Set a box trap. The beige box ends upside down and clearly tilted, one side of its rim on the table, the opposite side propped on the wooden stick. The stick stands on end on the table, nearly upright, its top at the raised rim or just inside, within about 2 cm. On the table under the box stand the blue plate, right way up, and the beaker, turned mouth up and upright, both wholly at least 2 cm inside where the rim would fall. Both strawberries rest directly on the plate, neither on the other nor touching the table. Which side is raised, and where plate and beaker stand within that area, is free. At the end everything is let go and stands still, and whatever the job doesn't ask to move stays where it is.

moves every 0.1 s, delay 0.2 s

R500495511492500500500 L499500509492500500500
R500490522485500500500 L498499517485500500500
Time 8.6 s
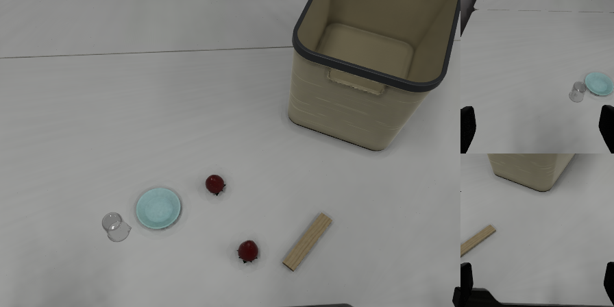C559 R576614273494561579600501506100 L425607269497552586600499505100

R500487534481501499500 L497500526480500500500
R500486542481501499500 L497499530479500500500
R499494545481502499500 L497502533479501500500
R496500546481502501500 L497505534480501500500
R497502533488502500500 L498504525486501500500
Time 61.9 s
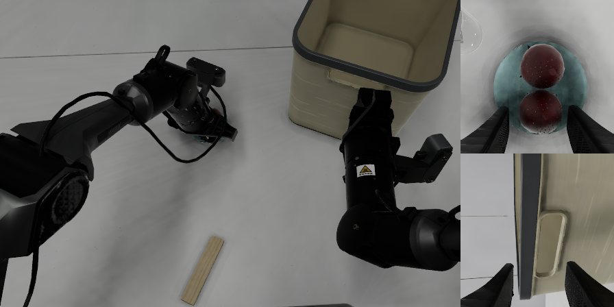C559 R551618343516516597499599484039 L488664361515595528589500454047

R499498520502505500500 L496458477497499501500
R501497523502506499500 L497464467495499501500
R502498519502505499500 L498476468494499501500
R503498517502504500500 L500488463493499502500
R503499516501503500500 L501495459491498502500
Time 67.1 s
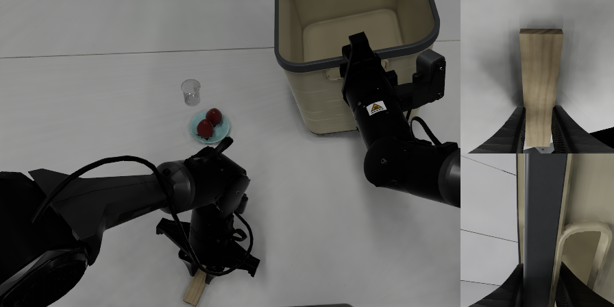C559 R547612361493520598535592484021 L489667292487595473591501458022

R483479499513488476490 L501504504500501500491
R484479500513489478490 L501489505506501497490
R485479501513490479490 L500474504511501495490
R488478502512492483490 L500467504514500494490
R487478503512492481490 L499464506517502493490
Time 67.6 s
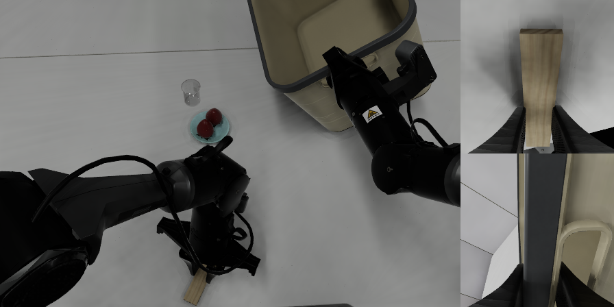C559 R542613360481520596563578496021 L489666292488596474591500458022

R486478504511492479490 L498466507519503491490
R484478505512491477490 L496474510521506490490
R483478506512491476490 L495482514522508490490
R482478506512491476490 L495488516522510490490
R482477506512491476490 L494491517522510490490
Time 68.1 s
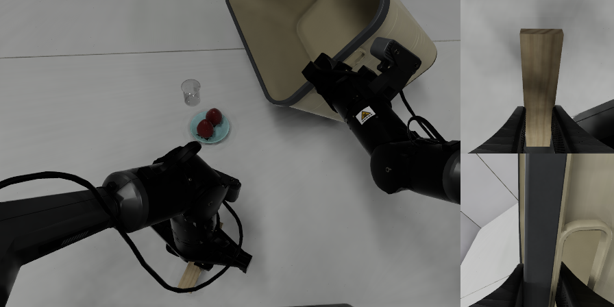C559 R538615360474524594581558508021 L487654295498600496589500455022

R482475507512491476490 L495490518522511489490
R482474507513490476490 L495490519522511489490
R481472507513490476490 L495489520521511488490
R481470507514491477490 L494488522521511488490
R480468508515490478490 L493487522521511487490
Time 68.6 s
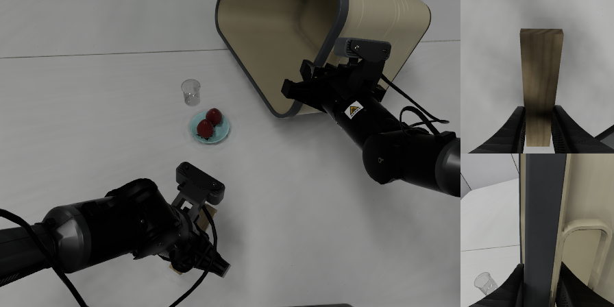C559 R533617361470532590593528522021 L484652300512597523582503443022

R479466508517490479490 L493486522521512487490
R479466508518489480490 L493485523521512486490
R477467508520489481490 L493485523521511485490
R476470507520488481490 L493484524521511484490
R475474506521486479490 L492482524520511483490
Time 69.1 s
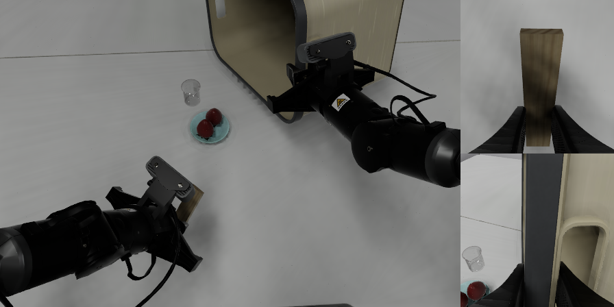C559 R527618361466536587593498537021 L479649309531584543575506434022

R473477505521486478490 L493481524518510482490
R471480504521487478490 L493482522516509480490
R470484503521489477490 L493485521514509479490
R470487502521490477490 L492486519513509479490
R472489502520491478490 L493486518512509478490
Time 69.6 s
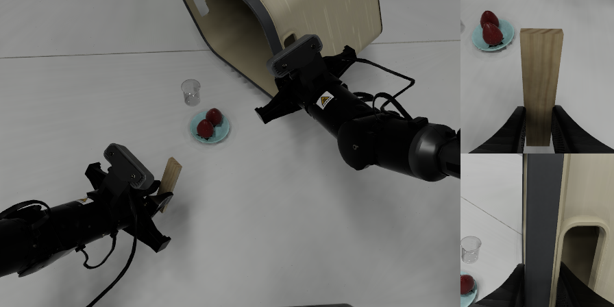C559 R520617362461534586581467549021 L473644320553562558569507428022

R473491503519493479490 L494486516511509478490
R475493502519493479490 L498488510508507484490
R477494501518494479490 L502489505506505491490
R480495499518494480490 L504491501503504496490
R482496499517494481490 L504494499502503498490
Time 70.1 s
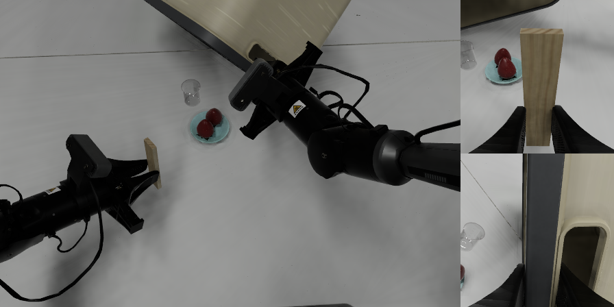C559 R510621362459531586557435550021 L469641327570539559565499424022

R484497498517494481490 L504495499502502498490
R484497497517494481490 L503495499501502498490
R486498497517494482490 L503496500
R487498497516494483490 L502498500
R492493499512497491490
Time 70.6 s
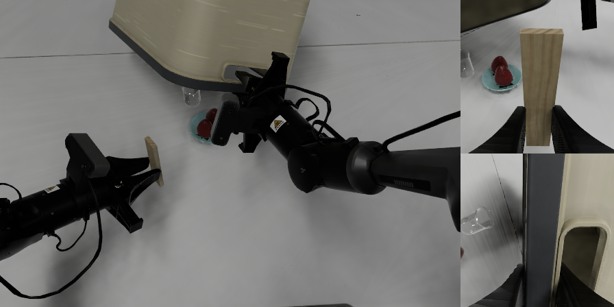C559 R504626360458530586526413543021 L470640327573537558563499422022

R493492499511496493490
R494492500511496494490
R494492500511496493490
R494489501509498497490
R495489501509498498490
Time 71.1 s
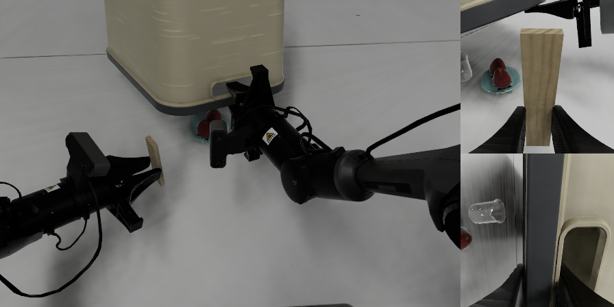C559 R501631358456529585502406533021 L470640327573536558562499422022

R495490501509498498490
R494491500510497497490
R494490500510497496490
R495488501508498500514
R495485501506500503511
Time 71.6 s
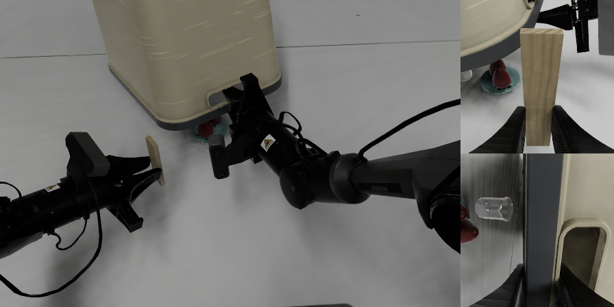C559 R500634358454528584487404525021 L470640327573536558562499422022

R496483502504501506508
R497484502504501506500
R497484502504501506500
R497484502504501506500
R497487501503501504500
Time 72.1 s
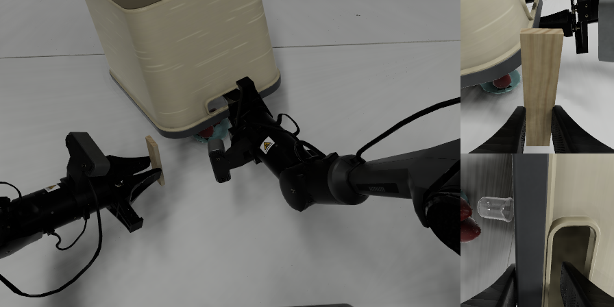C559 R500634357453527584484404523031 L470640327573536558562499422022

R498490501502501503500
R498492501
R498493500
R499494500
R499496500
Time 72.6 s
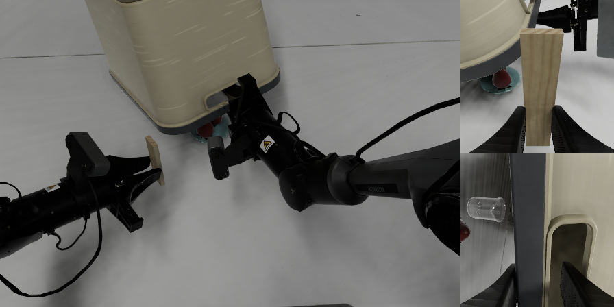C559 R499632358454524585488403520031 L470640327573536558562499422022

hold
hold
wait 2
L506512506500499500490
L512525511500498499490
L516533516
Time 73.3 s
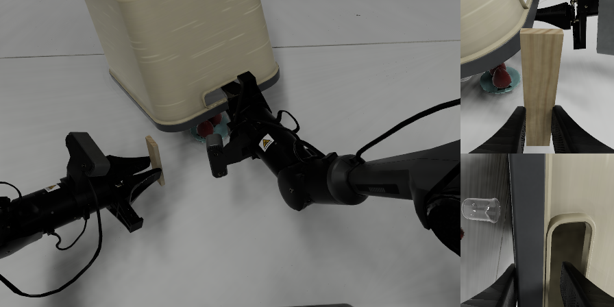C559 R499631358454523586489403520031 L470640328573536558562498422022

L521530520502497499490
L525525524504497499490
L521516520504498499490
L520508520504498498490
L519503518504499498490
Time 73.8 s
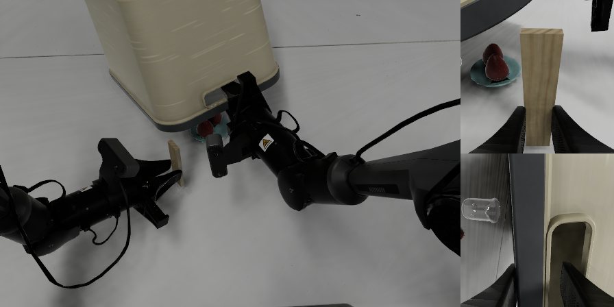C559 R499631358454523586489403520031 L478653334572536559564497423022

L520501517504499498490
L517500514503500498490
L514501511
L511502509502499498490
L509503507
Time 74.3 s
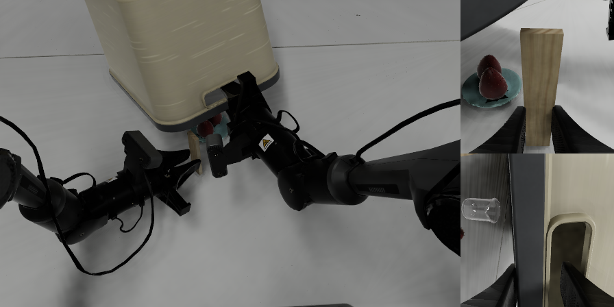C559 R499631358454523586489403520031 L485655341573532561564499424022

L508502506
L506500504
L504502503
L503505502
L503506501
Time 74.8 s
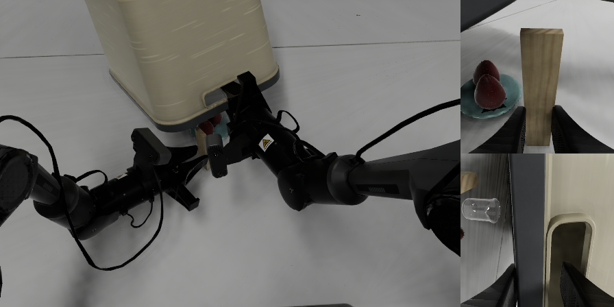C559 R499631358454523586489403520031 L488657344573530562565499424022

L502506500
L501506499
L501506498
L501506498
L500506498
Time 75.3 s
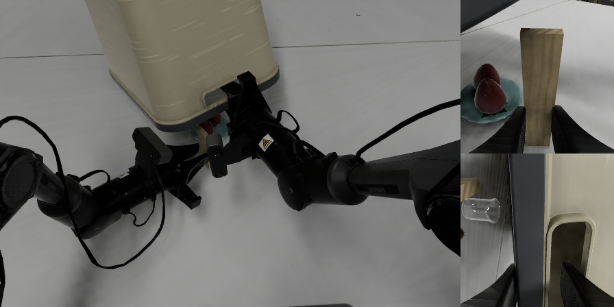C559 R499631358454523586489403520031 L488657345573528562565499424022

L500506498
L500506498
L500505498
L500505498
L500505498
L500505498
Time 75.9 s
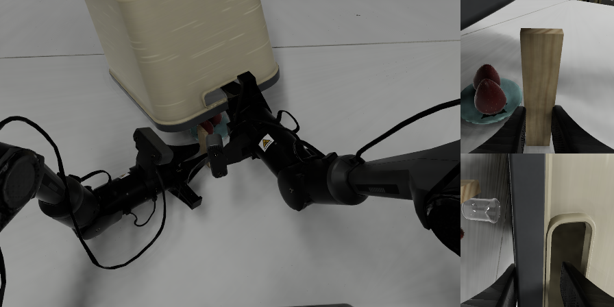C559 R499631358454523586489403520031 L489657345573528563565500424022

R501505499 L499505498
R502510498 L499504498
R502510498 L499504498
R503514497 L499504498
R502517496 L500504498
R502518496 L499504498
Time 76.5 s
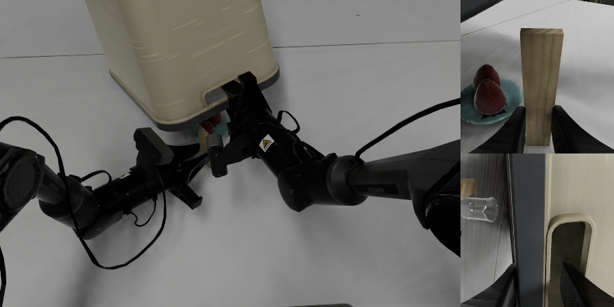C559 R499630358454521586490402518031 L489657345573528563565500424022

R501518496 L500504498
R501518497 L500503499
R501517497499499499510 L500503499
R501516497499499499510 L500502499
R501513498499499499505 L500502499
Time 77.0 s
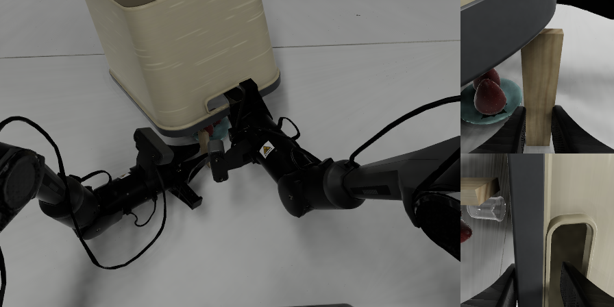C559 R500634358454521586490402519033 L489657345573528563565500424022

R501511498
R501510498 L500502499
R502510498
R502510498 L500502499
R502510498
R501508498
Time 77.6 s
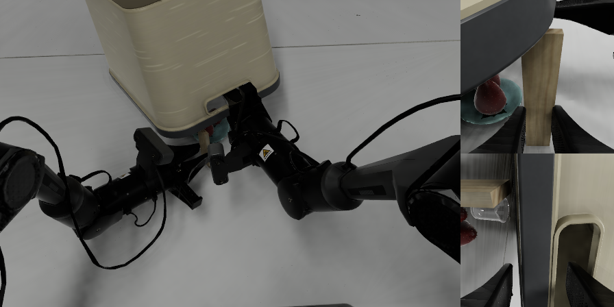C559 R500635357454521586489402518040 L489657345573528563565500424022

R501505499
R500502500
hold
hold
R501502499
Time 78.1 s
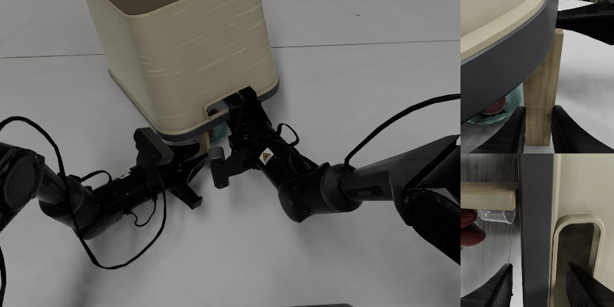C559 R500637357453522586489403519040 L489657345573528563565500424022

R502502497
R504501493
R507500489
R509499484
R510497482
R511496479 L500501499500501500524
R512495477497500499500 L500502499499501500524
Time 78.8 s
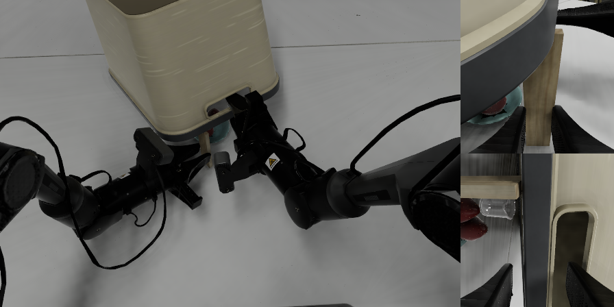C559 R502636354454521586489402518040 L489657345573528563565500424022

R514493475495500497513 L500499500500500499516
R515491474492499496513 L502483504505500496500
R516491472488498493525 L494478499504500498500
R517492470486498491520 L485478491501500500500
R517493469484497490528 L477480484499500503509
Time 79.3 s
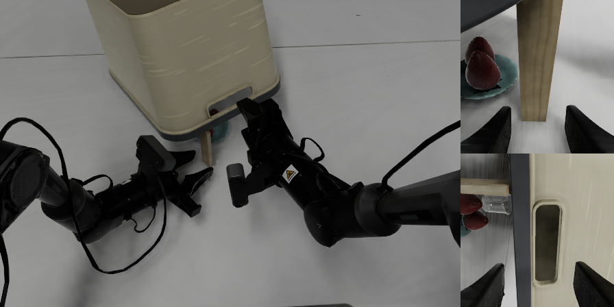C559 R507630345452524585488403520057 L488662342572534561565498424044

R518494468484496491519 L472483481497500504509
R512500476487497493509 L472485481496500505523
R508507485491498495500 L475485483496500505519
R505510493494499496500 L479486486496500505511
R504510495496500497500 L486490492498500503500
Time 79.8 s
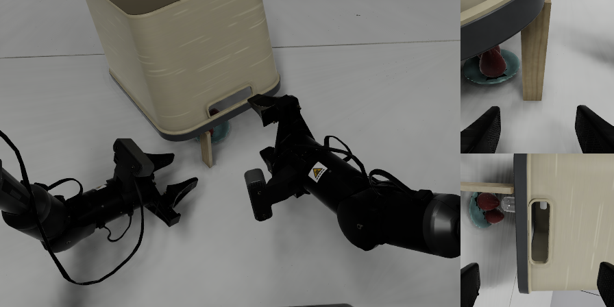C559 R512623335451539578480408533089 L479656335571540559565498424065

R504509496497500497500 L488492494499499502519
R504508496497500498500 L489492494500499502519
R503507497497500498500 L488491495500499502510
R502504498 L490491496500499502500
R501502500 L491492497
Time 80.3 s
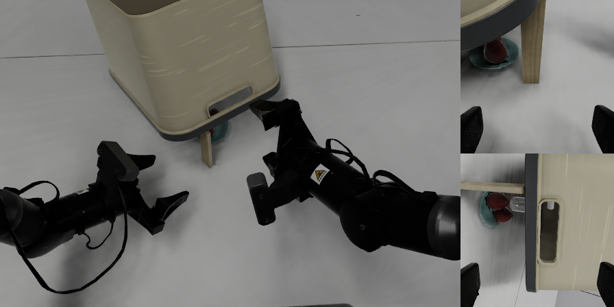C559 R512625334452542577477409535089 L474654330569545557564498423089

L491493497500499502500
L491493497
L491493497499499502500
L494494499
L495495501
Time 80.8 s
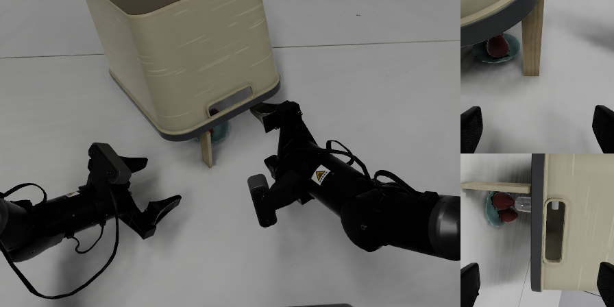C559 R513626333452544576476410537089 L471652328568548556564499423089

L497495502
L497495502
L497495502
L497495502
L498496502
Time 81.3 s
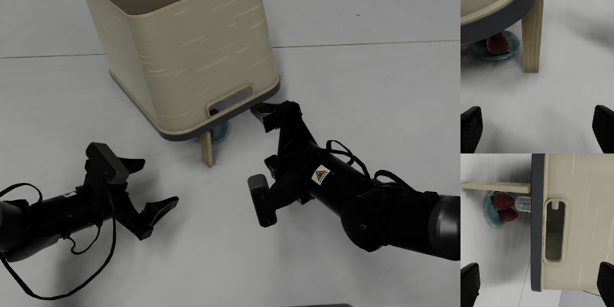C559 R513626333452544576476410537089 L470652327567549555564499423089

L499498502
hold
hold
hold
hold
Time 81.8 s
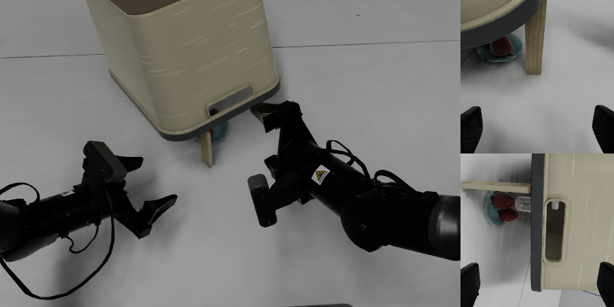C559 R513626333452544576476410537089 L470651327567549556565499424089

hold
hold
hold
hold
hold
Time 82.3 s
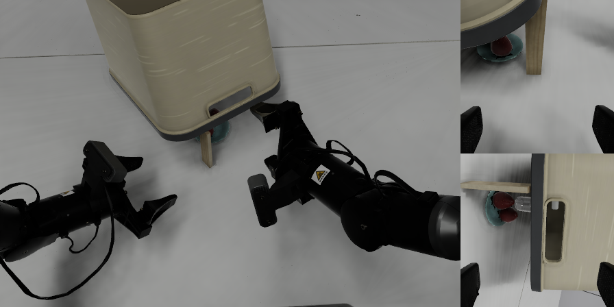C559 R513626334452543576476410536089 L470651327567549556565499424089

hold
hold
hold
hold
hold
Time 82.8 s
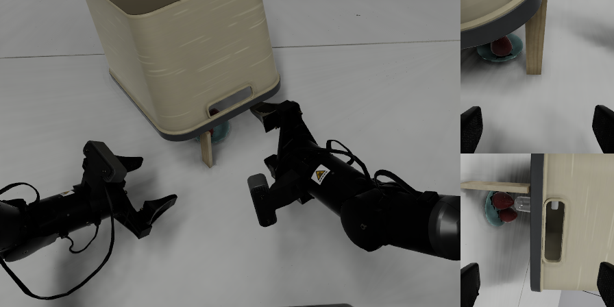C559 R513626334452543576476410536089 L470651327567549556565499424089

done
